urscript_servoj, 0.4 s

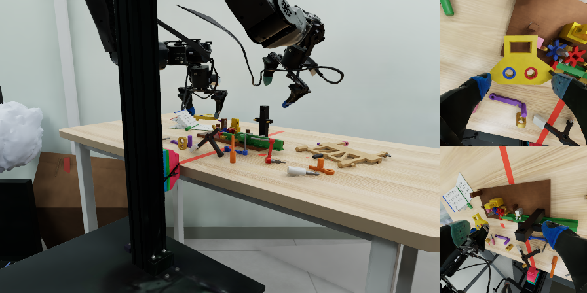R joints 46 16 -21 49 62 -19 -77, 404 -98 155, 19 52 -83, -27 -78 -56, 94. L joints -22 1 12 73 1 25 81, 334 116 80, 22 8 -97, 23 -97 -3, 81. Camera -400 -547 230, 75 61 -25, 63 -77 0
servoj([0.8042, 0.2775, -0.3625, 0.8593, 1.0781, -0.3282, -1.3407]) # right
rq_move(2) # right
servoj([-0.3779, 0.0251, 0.2072, 1.2745, 0.0092, 0.4425, 1.4167]) # left
rq_move(37) # left

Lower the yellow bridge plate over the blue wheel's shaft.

servoj([0.8153, 0.3077, -0.4392, 0.8678, 1.1527, -0.3499, -1.3090]) # right
servoj([-0.5127, 0.0270, 0.3739, 1.1565, -0.1105, 0.4016, 1.3975]) # left
rq_move(147) # left
